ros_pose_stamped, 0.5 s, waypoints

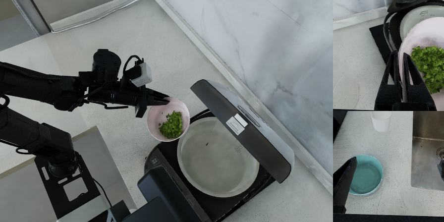R 133 -326 188, 91 3 -41, 4 -100 2, 101. L 311 236 273, 80 -46 -38, -48 -88 5, 4. Camera 147 -5 768, 26 38 -89, 82 -57 0
right_pose: {position: {x: 0.1329, y: -0.3264, z: 0.1876}, orientation: {x: -0.839, y: -0.025, z: -0.543, w: 0.002}}
right_gripper: {position: 0.1010}
left_pose: {position: {x: 0.3110, y: 0.2362, z: 0.2734}, orientation: {x: 0.806, y: -0.193, z: 0.536, w: 0.159}}
left_gripper: {position: 0.0041}

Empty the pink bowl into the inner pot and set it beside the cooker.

left_pose: {position: {x: 0.3423, y: 0.1404, z: 0.2772}, orientation: {x: 0.724, y: -0.274, z: 0.632, w: 0.024}}
left_gripper: {position: 0.0000}
